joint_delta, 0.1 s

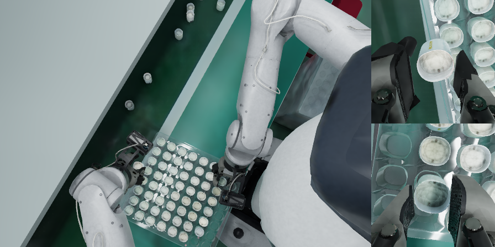R joints -7 -68 -32 -121 -34 8 40, 154 65 79, -7 50 -86, 97 24 6, 28. L joints 33 -48 -31 -91 30 -57 -68, 408 150 130, -4 -34 -94, -99 12 0, 28. Camera 266 103 1011, 9 -16 -98, -88 -48 0

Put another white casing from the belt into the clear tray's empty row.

R494498494509494499493472 L500500500500500500500472
